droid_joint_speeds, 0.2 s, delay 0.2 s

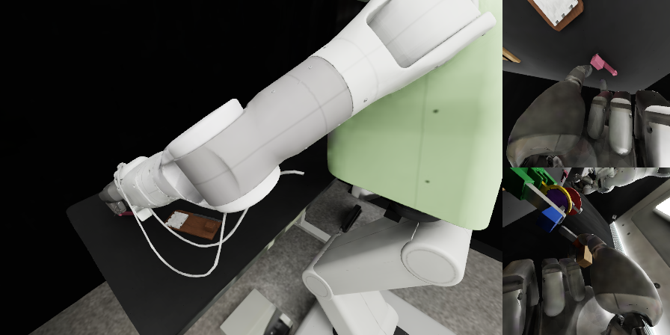R joints 73 -48 -14 82 -39 -30 32, 483 -88 209, 15 95 -26, -99 16 2, 16, tips -42 -83 194, -42 -107 195, -24 -79 96, -4 -83 91, 16 -88 80. L joints 55 -55 21 58 -91 -5 -12, 532 444 71, 23 -15 -96, 79 60 10, 30, tips -45 75 197, -44 113 197, -25 76 99, -5 79 94, 14 82 85. Camera -67 610 564, 53 -62 -57, -76 -65 0

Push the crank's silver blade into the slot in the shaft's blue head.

[-0.02, 0.00, 0.02, -0.01, -0.02, 0.00, 0.00, 1.00, 0.000, 0.000, 0.000, 0.000, 0.000, 0.000, 0.000, 0.000, 0.000, 0.000, 0.000, 0.000, 0.000, 0.000, 0.000, 0.00, 0.00, 0.00, 0.00, 0.00, 0.00, 0.00, 0.67, 0.000, 0.000, 0.000, 0.000, 0.000, 0.000, 0.000, 0.000, 0.000, 0.000, 0.000, 0.000, 0.000, 0.000, 0.000]
